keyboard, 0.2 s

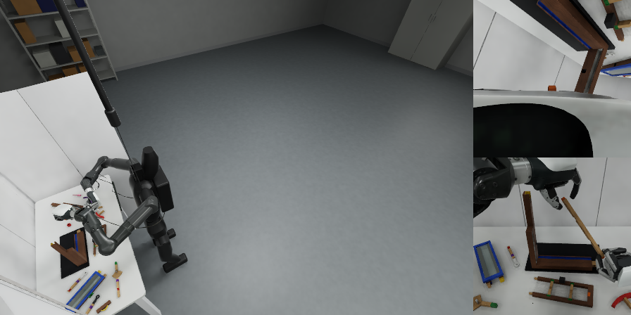R -1088 1472 874, -46 36 -81, 88 34 -35, 9, tips -57 138 170, -52 169 164, -41 122 106, -58 127 97, -85 124 93. L -1075 1322 758, -35 94 0, -88 -33 34, 34, tips -5 125 186, -6 179 181, 5 124 115, 24 130 113, 45 130 116. Camera 1692, 0 72 70, 100 0 0

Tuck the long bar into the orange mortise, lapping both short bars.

R> x9 L> a4 f7 x3
